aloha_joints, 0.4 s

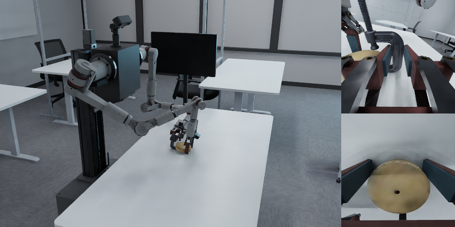R joints 147 -103 -126 -55 29 113 40, 450 -11 1, -12 0 -99, 1 -100 0, 78. L joints -84 -85 116 -105 -81 66 68, 356 -8 63, -2 -99 -12, -98 -1 19, 21. Camera 954 -1671 865, -33 88 -34, 94 35 0
[-1.470, -1.477, 2.020, -1.829, -1.418, 1.158, 1.184, 0.27, 2.562, -1.794, -2.199, -0.963, 0.509, 1.976, 0.706, 1.00]

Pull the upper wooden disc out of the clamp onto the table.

[-1.470, -1.477, 2.020, -1.829, -1.418, 1.158, 1.184, 0.00, 2.577, -1.784, -2.239, -0.965, 0.553, 1.974, 0.730, 0.84]
